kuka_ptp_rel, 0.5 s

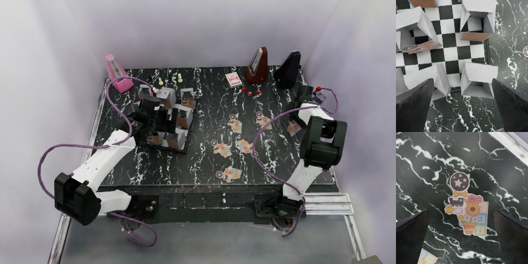R joints -14 107 67 -18 20 33, 406 -449 49, 41 -46 -79, -79 -61 -5, 88. L joints -26 73 59 -30 -5 -8, 317 159 182, 69 -24 -68, -29 -96 4, 80. Camera -157 -3 956, 48 3 -88, 0 -100 -3

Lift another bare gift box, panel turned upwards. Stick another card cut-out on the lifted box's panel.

R: GRIP(88.6)
L: PTP_REL {A1 -2.86, A2 1.08, A3 -0.29, A4 0.59, A5 0.74, A6 1.99}
L: GRIP(80.0)
